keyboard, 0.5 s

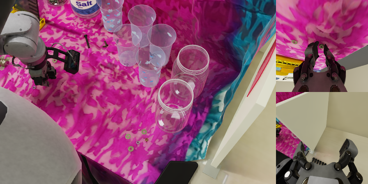R 329 621 189, 12 27 96, 99 0 -13, 121. L -291 955 518, 0 100 0, 1 0 -100, 14. Camera 971, 0 89 45, 100 0 0

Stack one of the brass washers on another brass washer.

L> d1 z15
